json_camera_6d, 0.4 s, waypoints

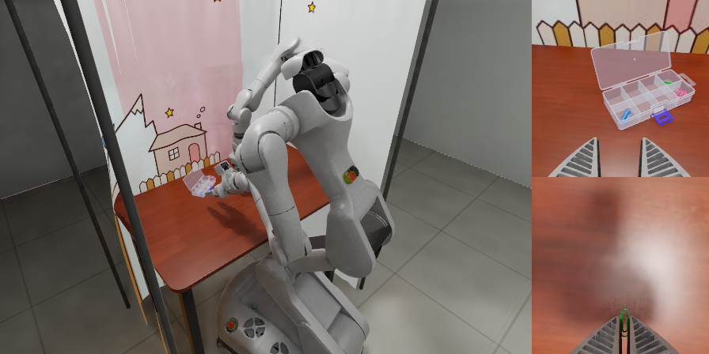R -108 23 1527, -1 83 56, -70 40 -60, 6. L -234 65 1420, -57 20 80, 70 -40 59, 37. Base. Camera 923, 0 -83 -56
{"right": {"position": [-0.108, 0.023, 1.527], "rotation": [0.718, 0.396, -0.572, -0.696, 0.401, -0.596], "gripper": 0.006}, "left": {"position": [-0.234, 0.065, 1.420], "rotation": [-0.441, -0.893, -0.091, 0.697, -0.405, 0.592], "gripper": 0.037}, "base": [0.000, 0.000, 0.000]}

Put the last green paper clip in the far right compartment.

{"right": {"position": [-0.240, -0.021, 1.560], "rotation": [0.456, 0.638, -0.621, -0.858, 0.131, -0.496], "gripper": 0.001}, "left": {"position": [-0.234, 0.065, 1.420], "rotation": [-0.442, -0.892, -0.090, 0.697, -0.405, 0.592], "gripper": 0.038}, "base": [0.000, 0.000, 0.000]}
